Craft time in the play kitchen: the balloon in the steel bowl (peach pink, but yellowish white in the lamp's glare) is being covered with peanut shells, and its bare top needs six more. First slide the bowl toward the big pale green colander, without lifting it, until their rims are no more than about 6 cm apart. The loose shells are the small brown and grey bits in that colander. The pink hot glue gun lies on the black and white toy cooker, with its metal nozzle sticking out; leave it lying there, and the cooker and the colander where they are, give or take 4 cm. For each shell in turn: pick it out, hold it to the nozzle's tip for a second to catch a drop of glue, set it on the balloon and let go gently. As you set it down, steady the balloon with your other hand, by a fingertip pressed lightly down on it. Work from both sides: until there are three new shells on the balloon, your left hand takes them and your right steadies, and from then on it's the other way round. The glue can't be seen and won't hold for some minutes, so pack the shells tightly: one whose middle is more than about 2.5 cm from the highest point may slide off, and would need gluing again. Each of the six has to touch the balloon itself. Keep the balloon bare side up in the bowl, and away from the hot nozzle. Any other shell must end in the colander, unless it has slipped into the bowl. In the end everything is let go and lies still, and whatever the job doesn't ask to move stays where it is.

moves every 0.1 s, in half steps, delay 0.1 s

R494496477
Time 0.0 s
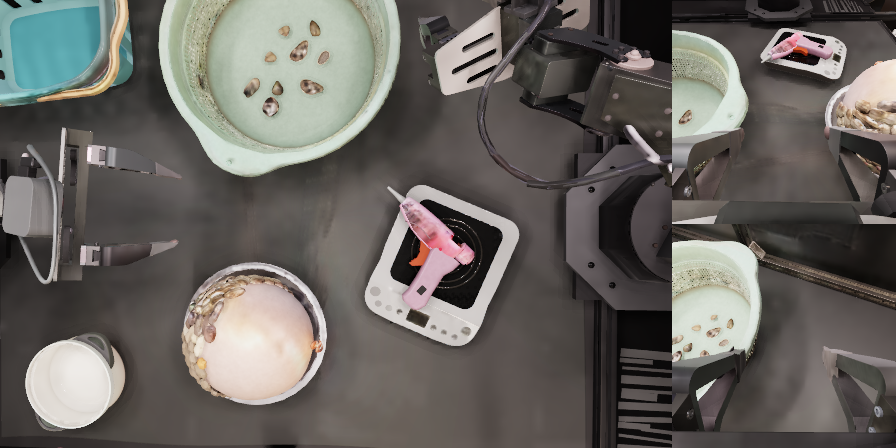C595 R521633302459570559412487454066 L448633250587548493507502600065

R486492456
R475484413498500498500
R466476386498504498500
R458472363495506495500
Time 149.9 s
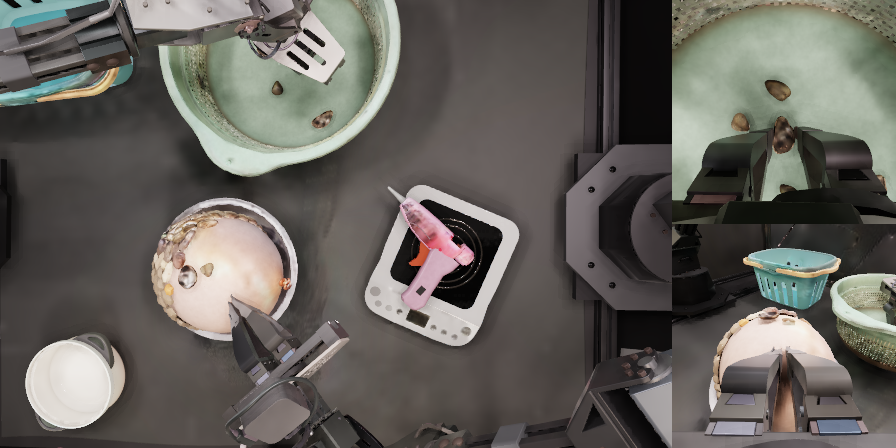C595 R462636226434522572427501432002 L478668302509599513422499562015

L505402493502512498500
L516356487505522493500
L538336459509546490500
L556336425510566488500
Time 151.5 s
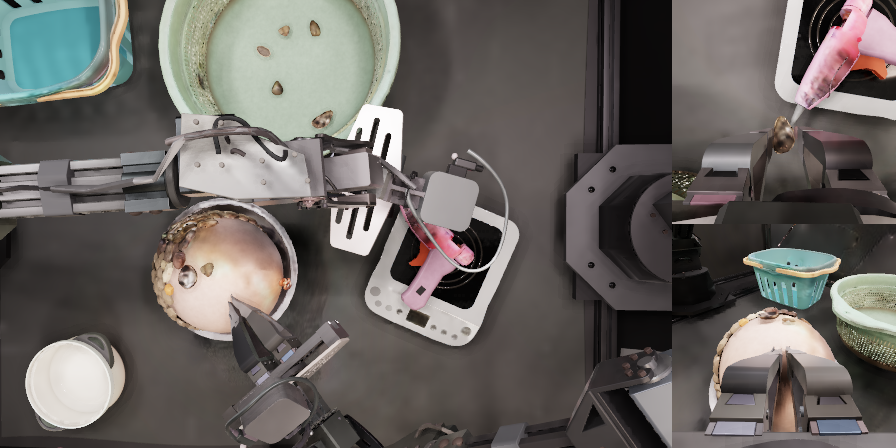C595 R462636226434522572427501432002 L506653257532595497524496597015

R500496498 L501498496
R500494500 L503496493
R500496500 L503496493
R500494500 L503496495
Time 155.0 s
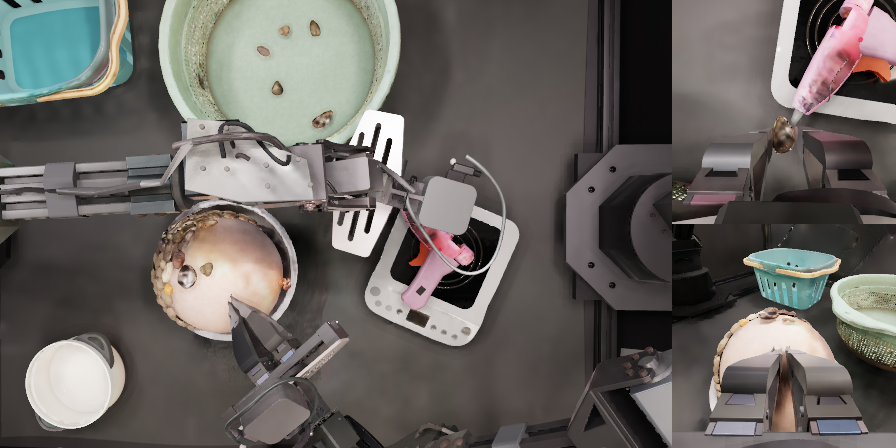C595 R462635226434522572427501432002 L507656256534594496525495597015

L498510500
L498508502
L500504500
hold
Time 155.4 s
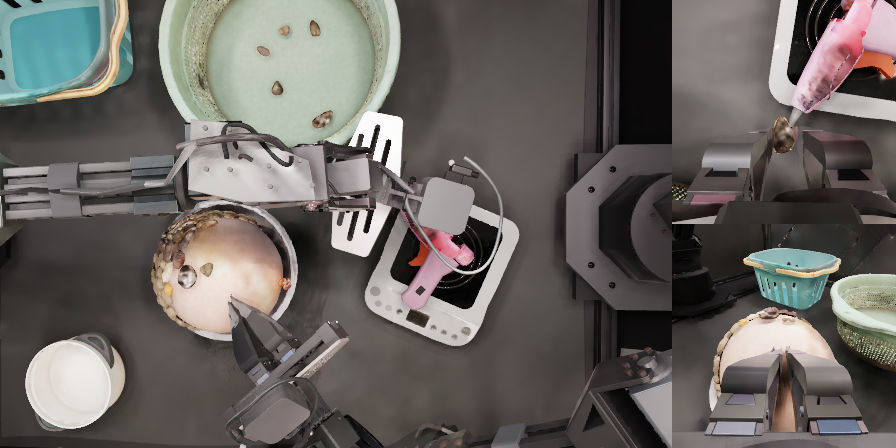C595 R462636226434522572427501432002 L507657256533594496525495597015

hold
hold
R502500502
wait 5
R500498502
hold
hold
R500496500 L498474502
R500496500 L500450498
R500496500 L480412489498476502500
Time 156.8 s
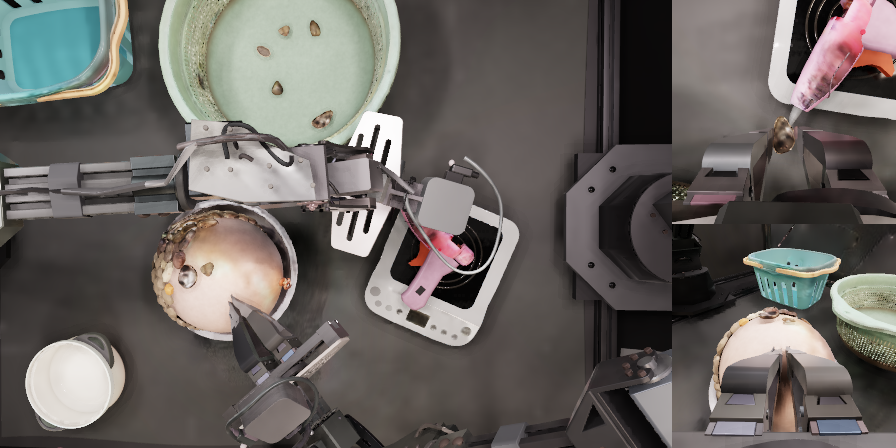C595 R462636226434522572427501432002 L506657256532595496525496597015

R500496500 L460382478498452502500
R500496500 L439374464496422503500
R498492500 L422390450495404505500
R500494500 L413420452493394507500
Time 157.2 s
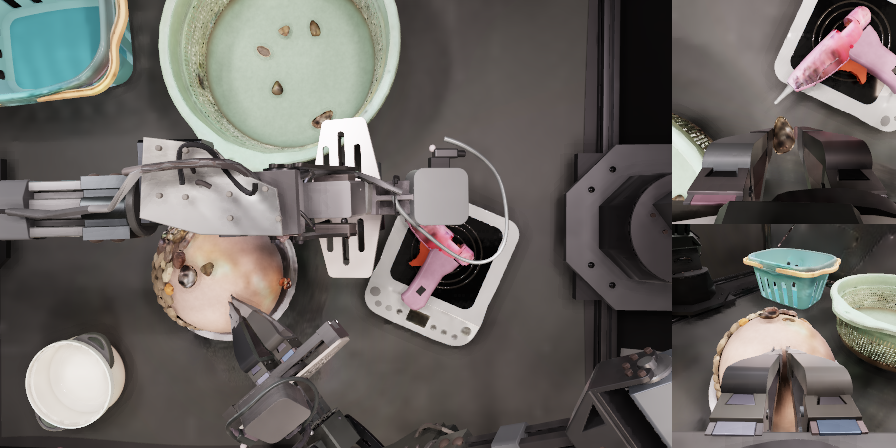C595 R462636226434522572427501432002 L499641252527596505487498599015

R500494500 L414434458493392507500
R500494500 L412444462491392506500
R498494500 L413452464489390504500
R500496500 L408456463488390502500
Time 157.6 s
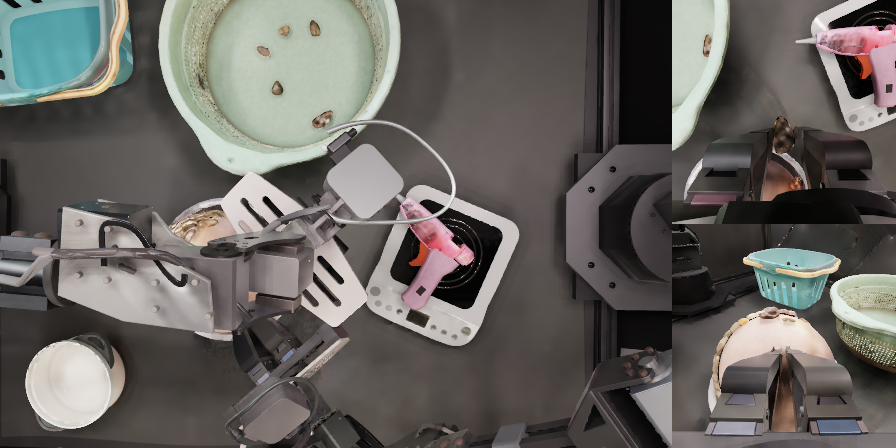C595 R462636226434522572427501432002 L485632243514598515426501567015

R500496498 L403462458488392500500
R500496498 L392468448487394498500
L382472439489394496500
R498496500 L394496447493430497500
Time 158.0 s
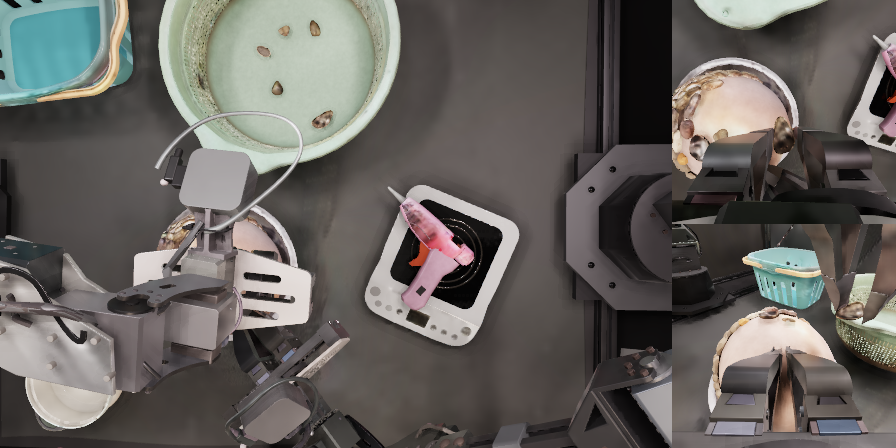C595 R462635226434522572427501432002 L469625234504599515400504500015

L412522458498466500500
L450536482500490502500
R498498500 L475536496
L490524504
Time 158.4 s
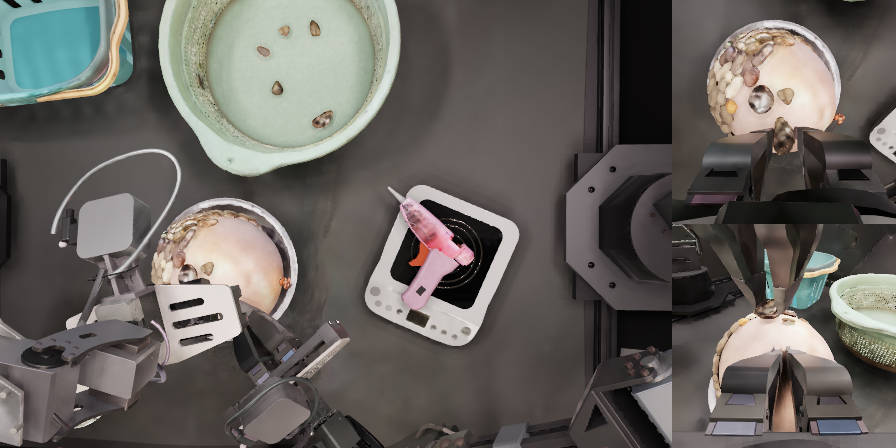C595 R462635226434522572427501432002 L457628227502599514403505478015

R500500500 L493512505
L493506505
L495504505
L495504505
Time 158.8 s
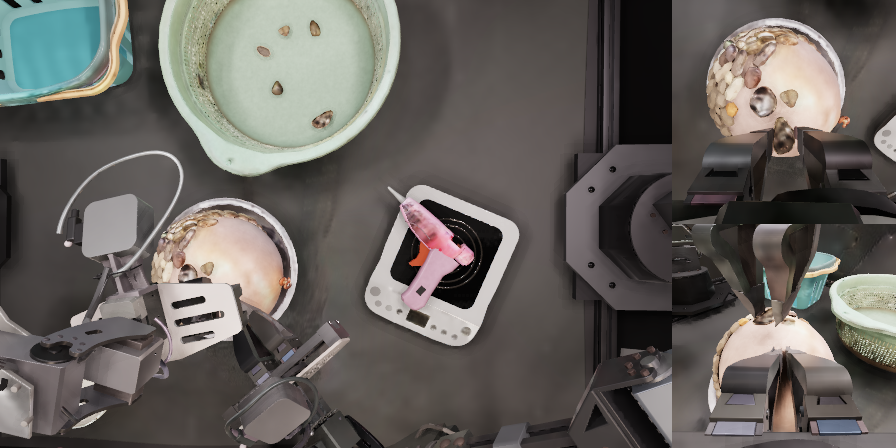C595 R462635226434522572427501432002 L456630227502599514403505478015

R500502500 L493504505
L495502505
L497502505
hold
L501500504
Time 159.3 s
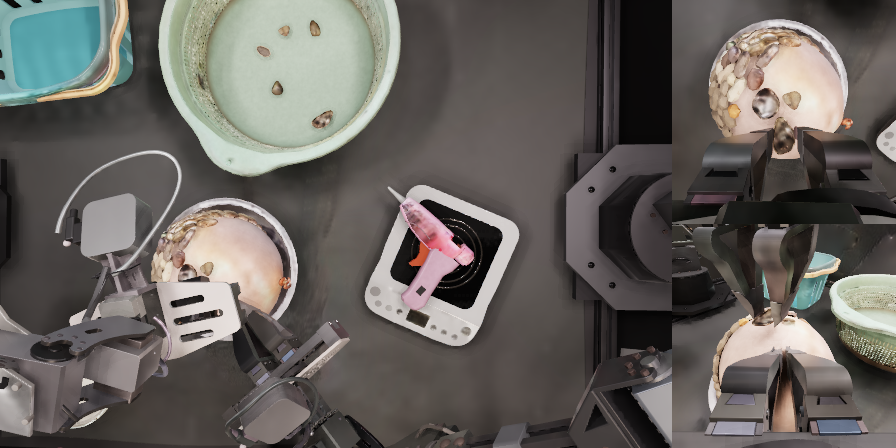C595 R462635226434522572427501432002 L456630227501599514403504478015

R500504500
R500504500
R500504498
hold
R500506500
R500506500
R500506500
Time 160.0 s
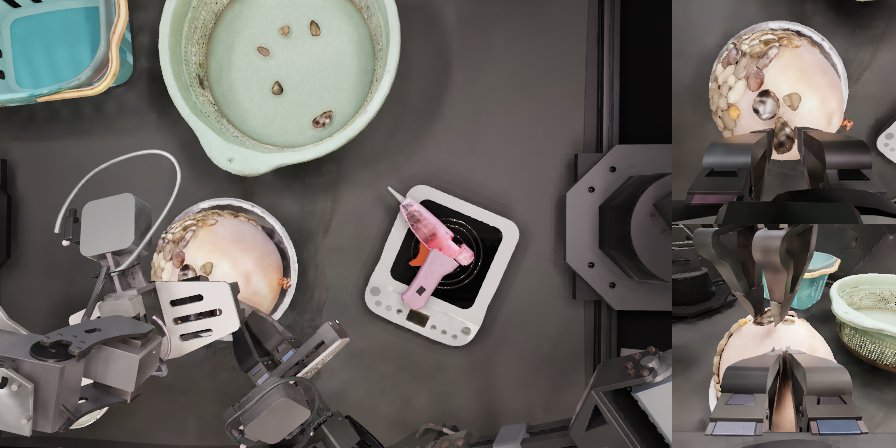C595 R462635226434522572427500432002 L455630227501599514403504478015

R500506500
R500506500
R500506498
R500504500
hold
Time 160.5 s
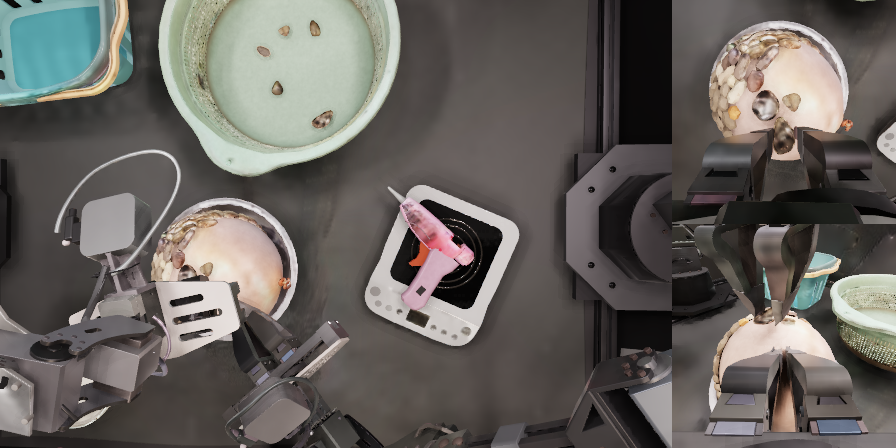C595 R462636226434522572427501432002 L455630227501599514403504478015

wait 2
L498504500
L494508499
R502500500 L496512499
L498514498
L500516500
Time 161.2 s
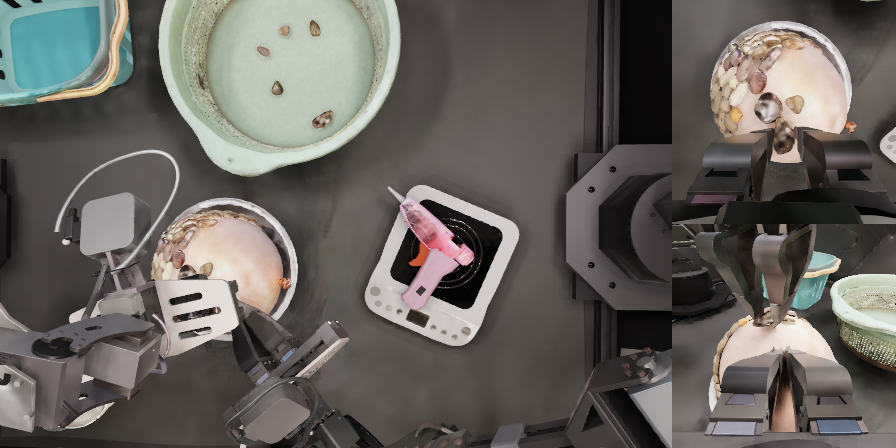C595 R462636226434522572427501432002 L455631228501599514403504477015

L502516498
L500514500
R500498500 L500514500
L500512500
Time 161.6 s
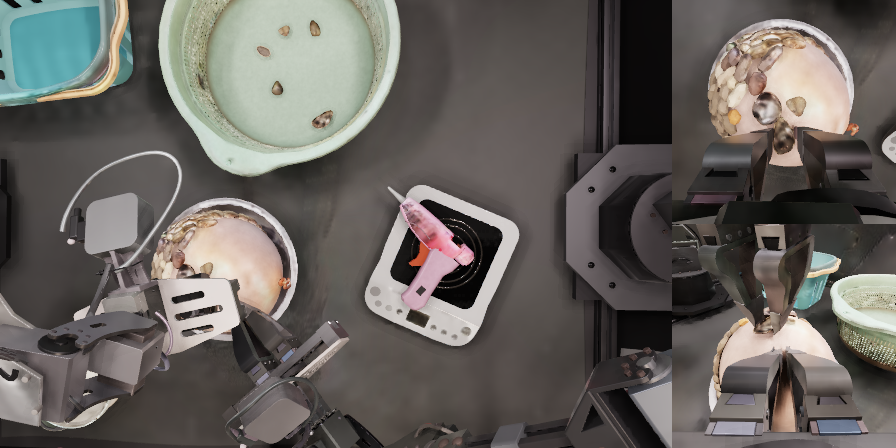C595 R462636226434522572427501432002 L455633227501599514403505477015

L500508500
R500496500 L500506500
L500506500
L502506498
L500506500
L500504498
L502504500
hold
R500496502 L500504498
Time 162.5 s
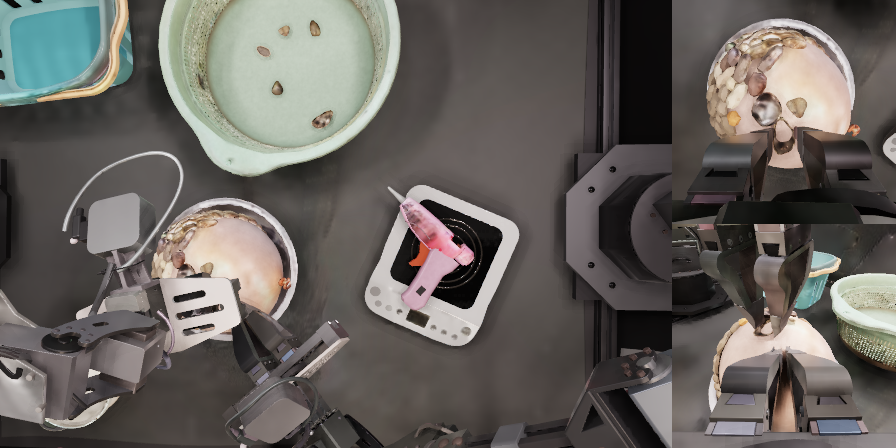C595 R462636226434522572427501432002 L455634228502599514403505477015

R500496500
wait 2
R500494500
hold
L500500500
R500498498
hold
L500500500500500500514
R500500500 L500500500500500500508
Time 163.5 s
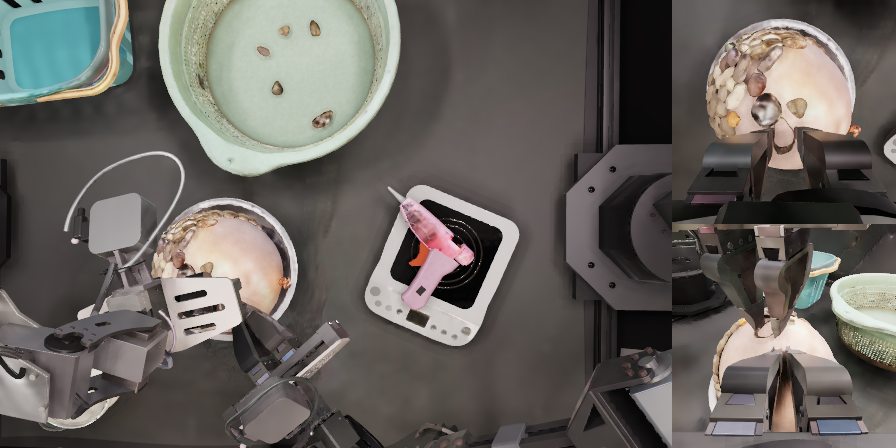C595 R462636226434522572427501432002 L455634228501599514403505477016

hold
hold
hold
R500502498
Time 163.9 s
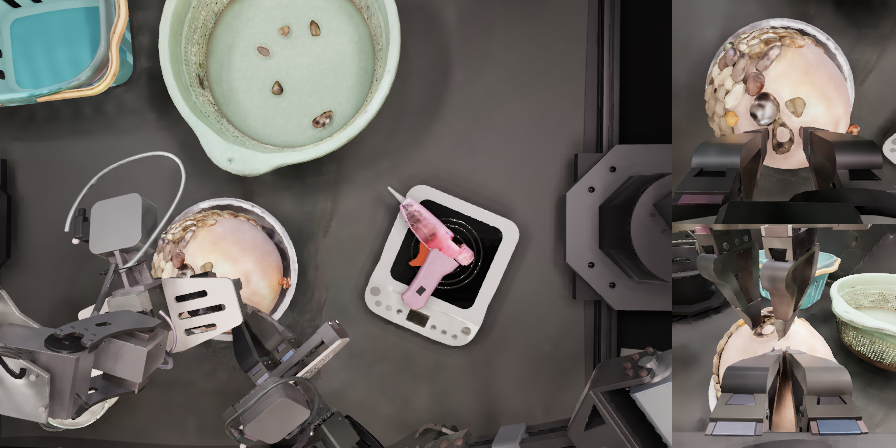C595 R462636226434522572427501432002 L455634228501599514403505477023

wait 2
R500504500 L498498500
R500504500 L498496500
R500504500 L498490500
R500504500 L500486500
R500504500 L500478502
R500506500 L502472500
R500504500 L504466499
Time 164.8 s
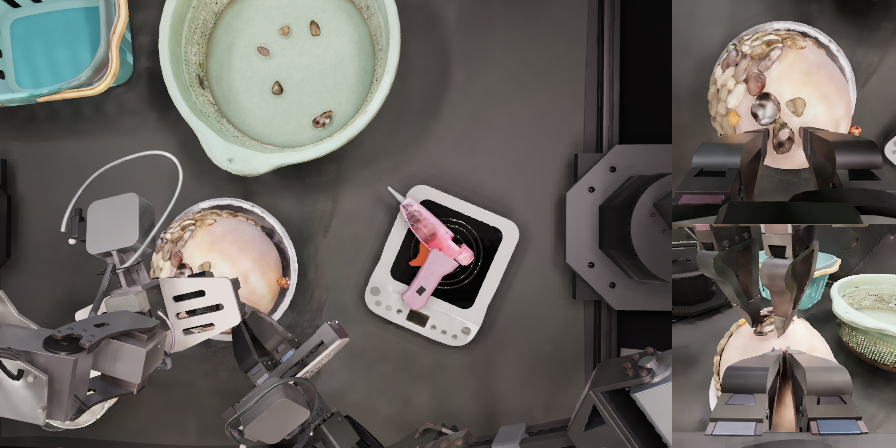C595 R462635226434522572427500432002 L454633228500599515403503477023

R502508502 L504460499
R500506502 L506456497
R500506500 L504456497
R500506500 L504458497
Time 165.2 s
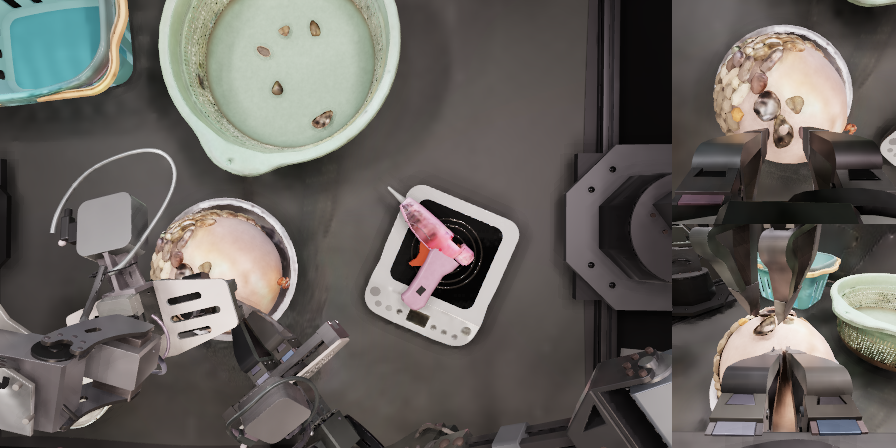C595 R462636226434522572427500432002 L454630228499599515403503476023

L504460497
R500504502 L504468497
L504474497
R500502500 L504478497497502494500
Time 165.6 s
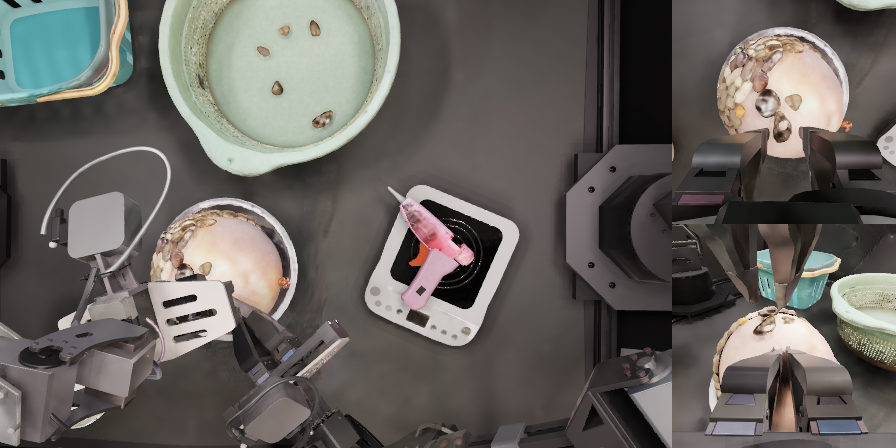C595 R462636226434522572427500432002 L454627228499599515403502476023

R500500500 L504478497499502494500
L502484500
L502488498
R500500500 L500494500
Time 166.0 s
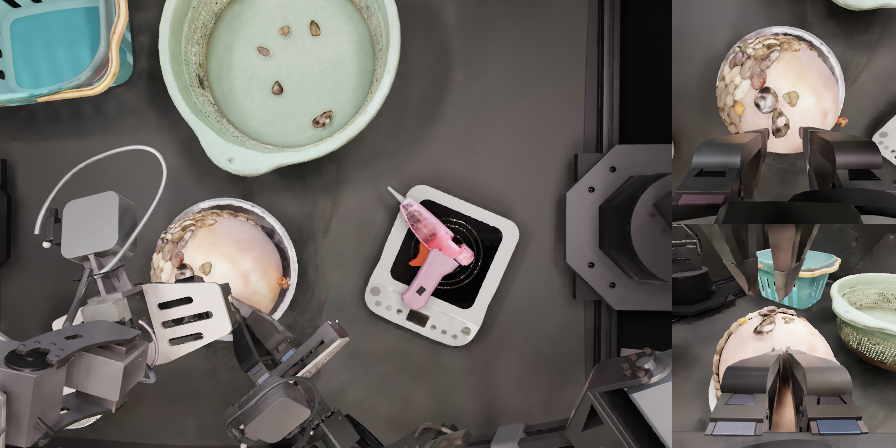C595 R462636226434522572427501432002 L455625228501599514403504476023

hold
R500498498
hold
R500496500
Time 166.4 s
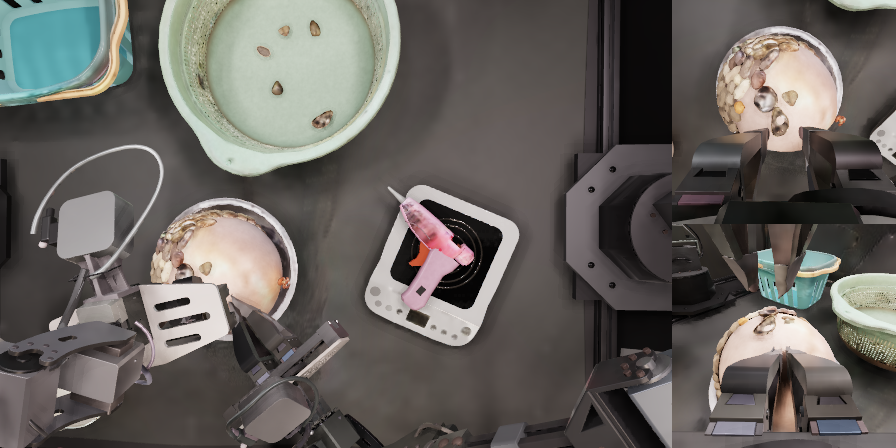C595 R462636226434522572427501432002 L455624228501599514403505476023

R500496500
R500494500
R500494498
R500494498
R500494500
R500494500
R500494500
R500492500
R500492500
R500492500
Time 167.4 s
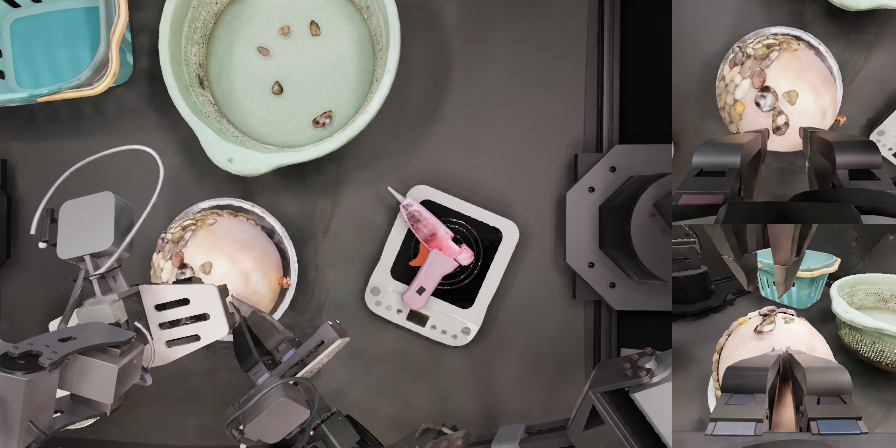C595 R462636226434522572427501432002 L455624228501599515403505477023

R498496500
R498494498
R500496498
hold
R498494498 L496500499500500500482
R500496500 L491500497500500500482
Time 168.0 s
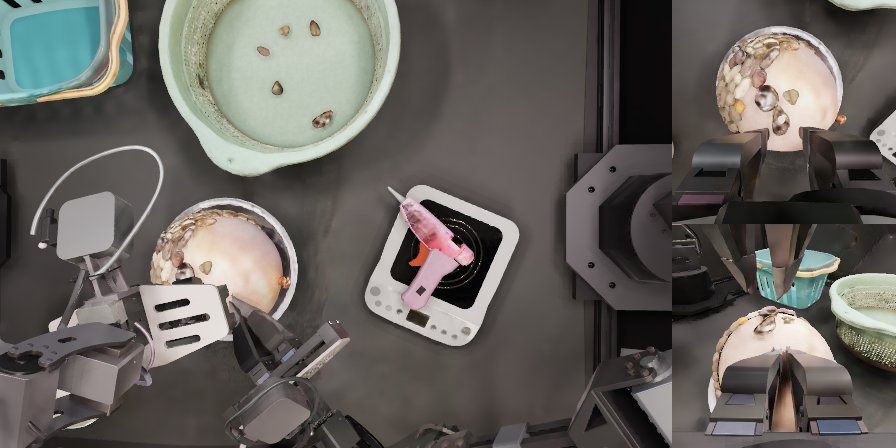C595 R462635226434522572427501432002 L455624228501599515403505477018

R500490500 L483498495498500500492
R498484500 L479496496
R498480500 L477496496
R498478500 L479496494
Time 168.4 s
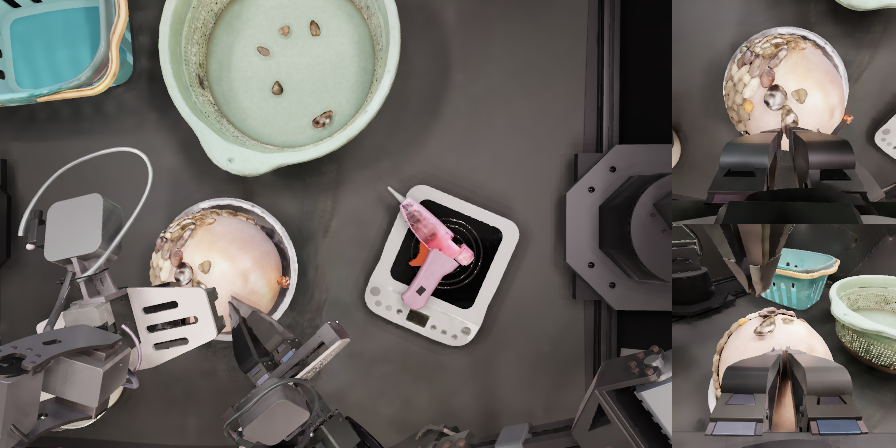C595 R462634226434522572427502432002 L452623227501599514403505478002

R518474501 L481496495
R539474501 L483498495
R583476520496502490500 L483500495509504503500
R618482535492504479500 L483500495515510506500
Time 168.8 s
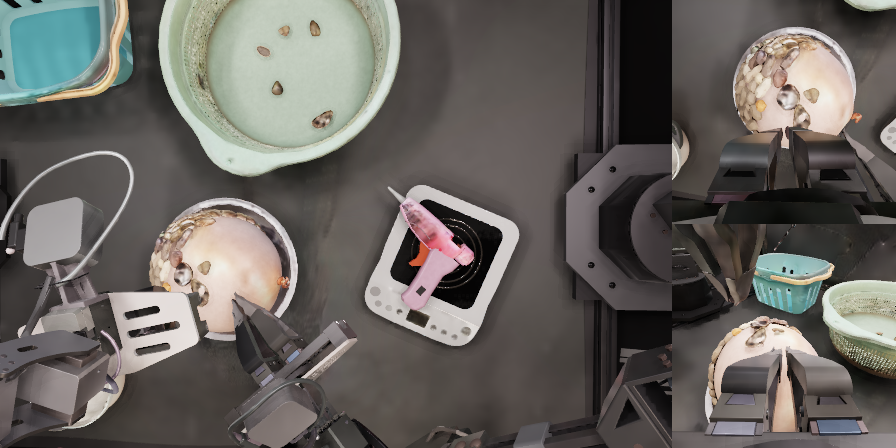C595 R466630228435523572426501433002 L449622226502599515403505478002

R635488564486506464500 L483504495530522507500
R637496586480506455500 L485506494542532507500
R619506612471504448500 L493512495552538507500
R602514635464504445500 L495518497558542506500
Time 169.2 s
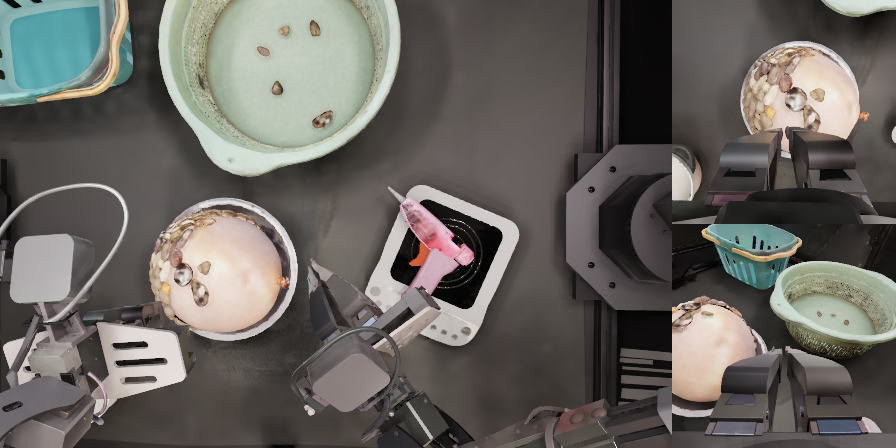C595 R488626239444544570426511434002 L446622225503595532400505494002

R563526652458502444500 L500520500561544502500
R529532655452498447500 L503520504562546495500
R481540651449494454500 L505520503563546489500
R443540640445492465500 L507518503562546485500
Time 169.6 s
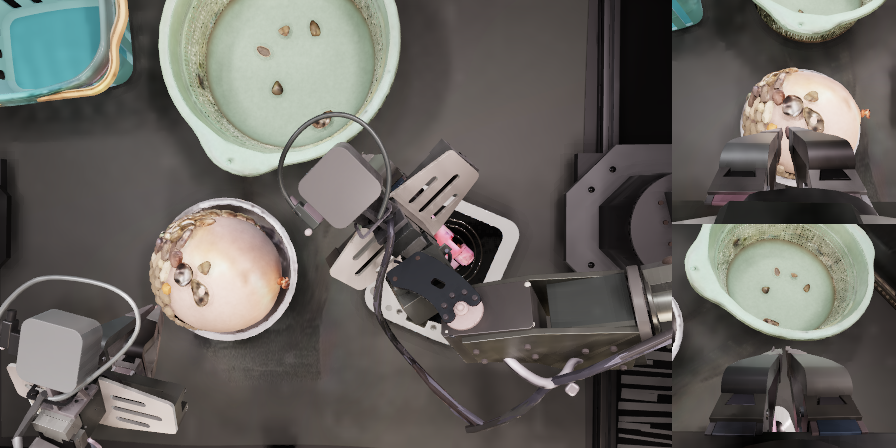C595 R498629267466576555434522428002 L446624225517578561403503523002

R410550623449488474500 L509518503560546482500
R393560612452488480500 L509518505559546478500
R381572598459488485500 L509518505552542475500
R379582590463488488500 L508516501546540474500
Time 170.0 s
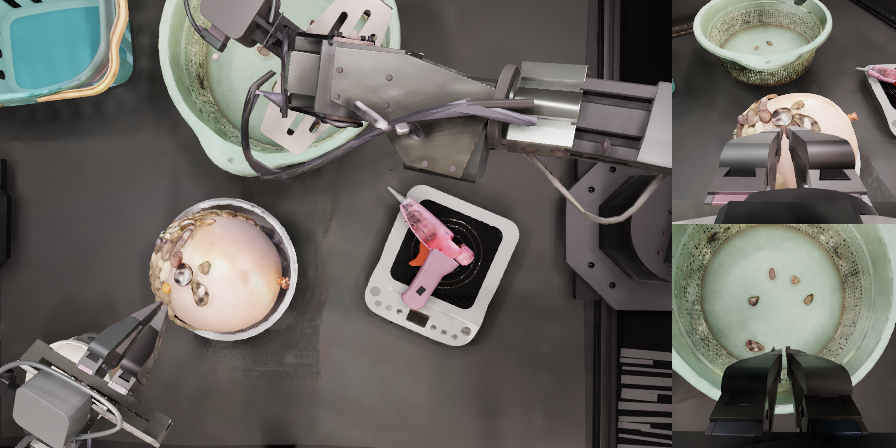C595 R485637290478594528444512418002 L446627225544550575414501551002

R393598571472490493500 L507516503535530480500
R407606559481492497500 L505520503526522485500
R439594533490496500500 L503516506515510493500
R464580512494498501500 L501512504508504499500
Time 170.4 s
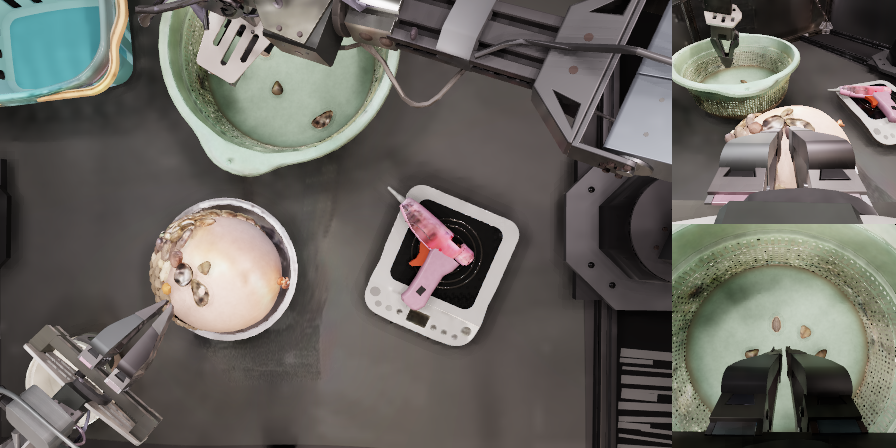C595 R468653303483598513449502414002 L447628225562529573424500565002

R480546501 L501510504
R487524498 L501508504
R491510495 L500508502
R493508495 L500510502
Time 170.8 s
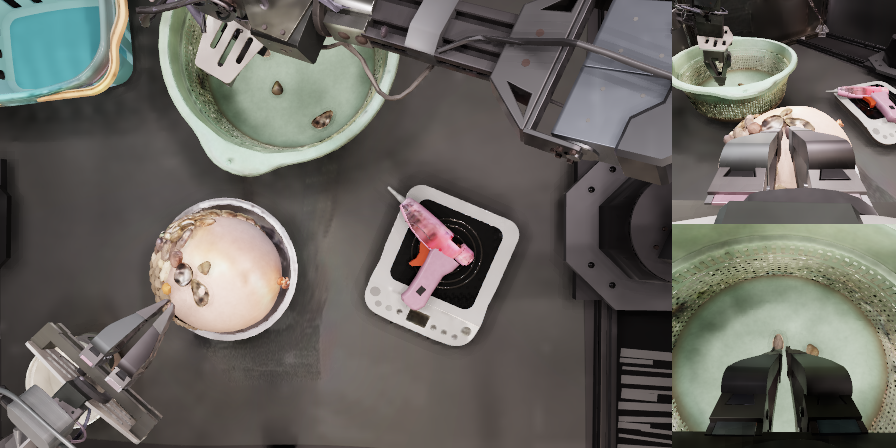C595 R466660304482598511450501413002 L447629225563528572425500566002

R491506495 L500506502
R493506495 L501504504
R493504497 L499500504
R495504497
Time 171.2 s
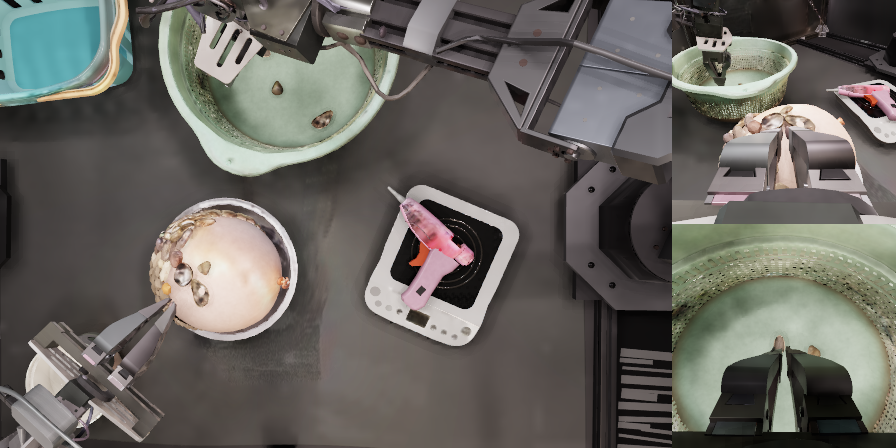C595 R465660304482598511450500413002 L447630226563528572425499566002

R498502498
hold
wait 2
R502506500500502498524
R504508499500502498524
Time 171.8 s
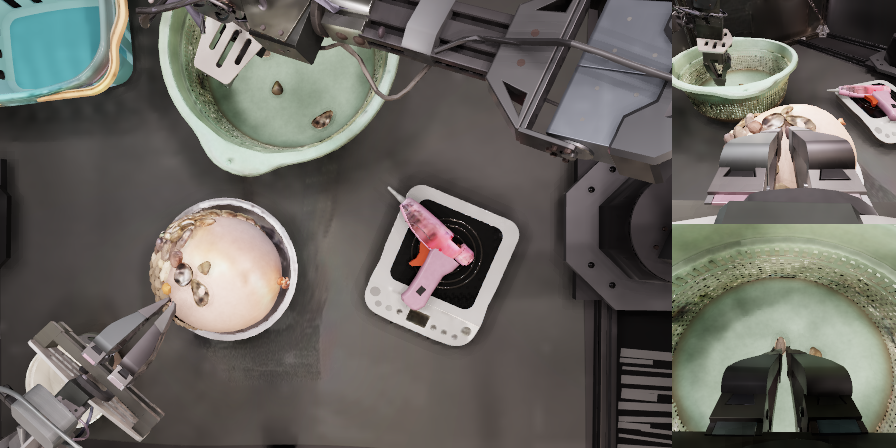C595 R465661304482598511450500413007 L447630226563527572425499566002

R504512499498502498513
R502514500
R504516501
R504516501
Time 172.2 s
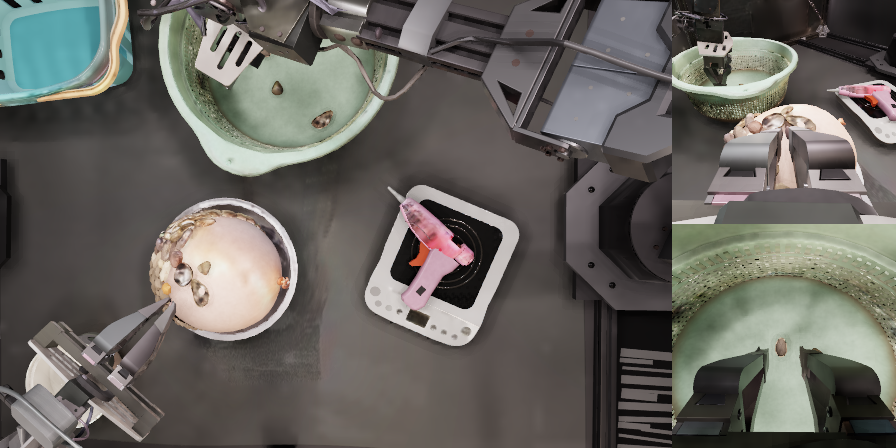C595 R465663304482598510450500413025 L447630226563527572425499566002

R504518501
R506520499
R508520499
R508522497
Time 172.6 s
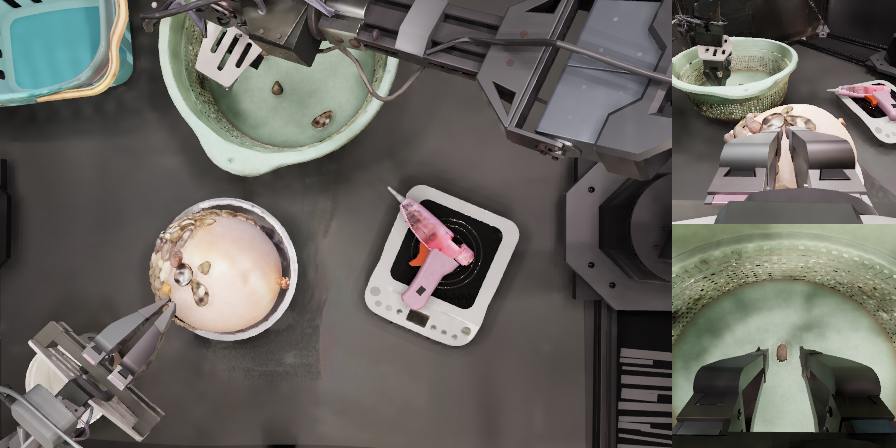C595 R464664304481598510450500413025 L447630226563527572425499566002

R508522499
R508522499
R510524498
R510520496
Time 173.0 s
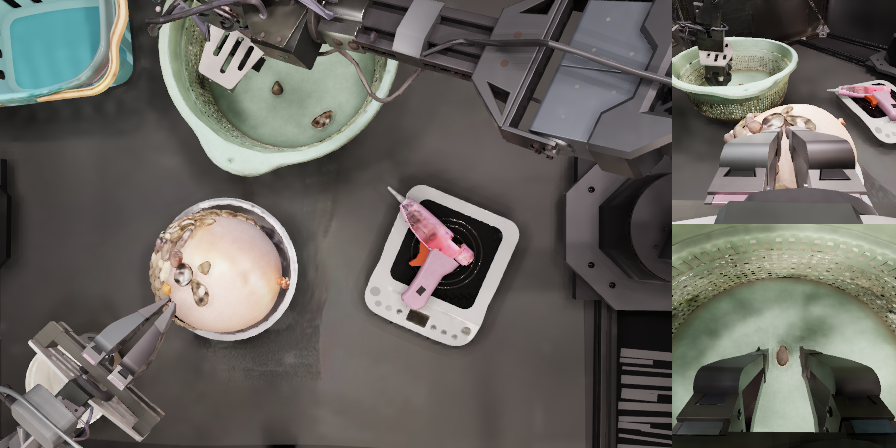C595 R464667304481598510450500413025 L447630226563527572425499566002

R510518498
R510518500
R508512499
R510510498
